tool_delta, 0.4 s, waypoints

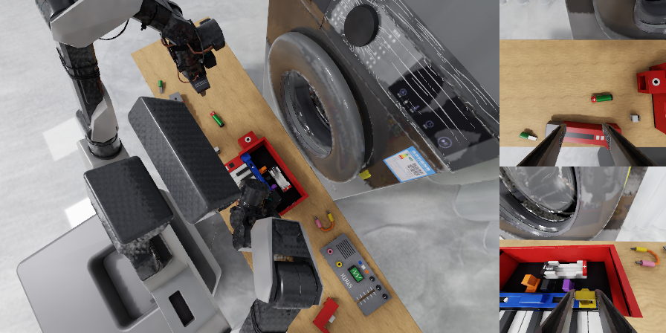R 77 760 82, 52 76 38, 57 2 -82, 20. L -159 676 412, 1 100 1, 51 0 -86, 40. Camera 1167, 0 97 23, 100 0 0

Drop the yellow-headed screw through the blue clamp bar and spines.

R495505500498499499486 L500500500500500500501
